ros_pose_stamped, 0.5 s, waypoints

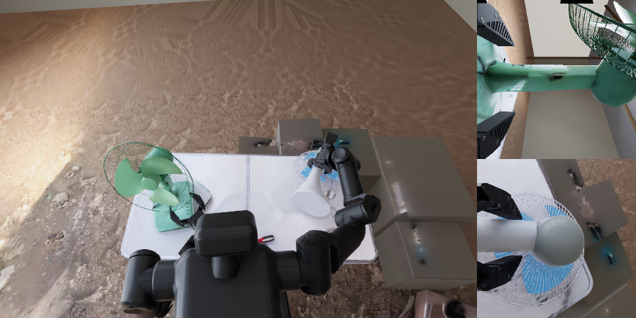R 557 -486 96, 30 -12 -95, -50 -86 -6, 67. L 440 229 124, 78 61 9, 62 -79 0, 108. Camera -150 -30 1304, 55 -3 -83, -9 -100 -2
right_pose: {position: {x: 0.5573, y: -0.4856, z: 0.0955}, orientation: {x: 0.951, y: -0.261, z: 0.164, w: 0.016}}
right_gripper: {position: 0.0666}
left_pose: {position: {x: 0.4395, y: 0.2294, z: 0.1245}, orientation: {x: -0.638, y: -0.220, z: -0.697, w: 0.242}}
left_gripper: {position: 0.1078}

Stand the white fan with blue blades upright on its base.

right_pose: {position: {x: 0.5537, y: -0.4826, z: 0.1050}, orientation: {x: 0.948, y: -0.259, z: 0.183, w: 0.022}}
right_gripper: {position: 0.0255}
left_pose: {position: {x: 0.4395, y: 0.2294, z: 0.1243}, orientation: {x: -0.638, y: -0.219, z: -0.698, w: 0.242}}
left_gripper: {position: 0.1075}
